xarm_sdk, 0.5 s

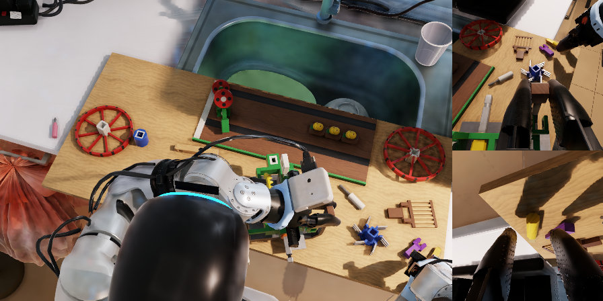R 176 -344 44, 42 -24 -87, 50 87 0, 35. L 209 -163 145, 23 -83 -50, -96 -27 1, 16. Camera -90 -50 860, 47 8 -88, 16 -99 0
right.set_servo_cartesian([176.1, -344.0, 43.7, 179.8, 29.2, 149.9])
right.set_gripper_position(383)
left.set_servo_cartesian([208.8, -163.0, 144.7, 179.0, -60.1, -73.2])
left.set_gripper_position(172)

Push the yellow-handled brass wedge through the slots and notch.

right.set_servo_cartesian([182.8, -348.5, 29.7, 180.1, 29.1, 150.0])
right.set_gripper_position(329)
left.set_servo_cartesian([208.8, -162.9, 144.7, 179.0, -60.1, -73.2])
left.set_gripper_position(0)
